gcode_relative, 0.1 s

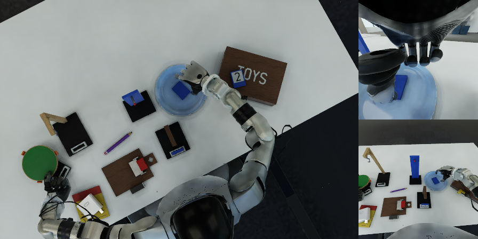R 359 -131 46, -9 25 -97, -93 -36 -1, 59, tips -11 -56 139, -12 -130 135, 5 -76 88, 19 -80 86, 30 -85 75. L 272 400 47, 99 -9 -13, -13 4 -99, 7, tips 1 84 131, -2 105 131, 7 79 84, 22 81 85, 36 82 77. Camera 183 -22 1339, 6 -3 -100, -40 -92 0

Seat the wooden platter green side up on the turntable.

T1 G91 G1 X0.0 Y0.0 Z0.0 A0.0 B0.0 C0.0 S62.7
T2 G91 G1 X0.9 Y-0.7 Z-0.3 A0.0 B0.0 C0.0 S0.0
